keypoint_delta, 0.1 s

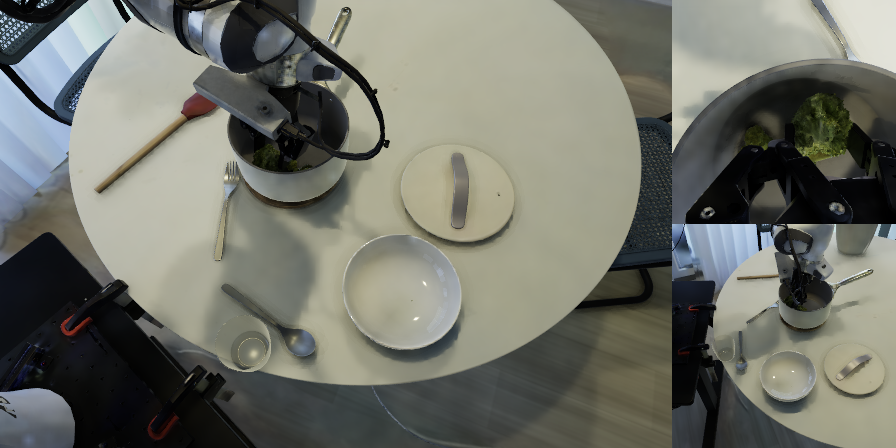R -110 597 436, -16 97 -17, -81 -3 59, 45. Camera 671, 0 89 46, 100 0 0

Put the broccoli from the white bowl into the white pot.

R499513495505501506510503498
